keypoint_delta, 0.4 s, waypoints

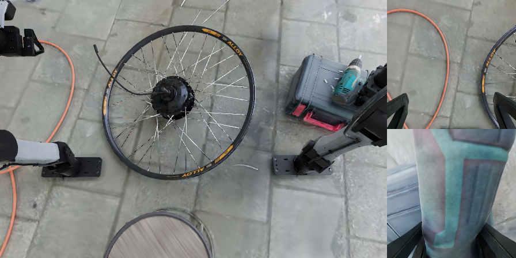R 539 684 361, -4 100 -4, -64 -6 -77, 55. L -477 533 433, -1 90 43, 100 0 3, 98. Camera 841, -1 94 35, 100 1 0

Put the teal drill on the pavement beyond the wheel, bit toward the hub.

R494444494488494489541506552 L500500500
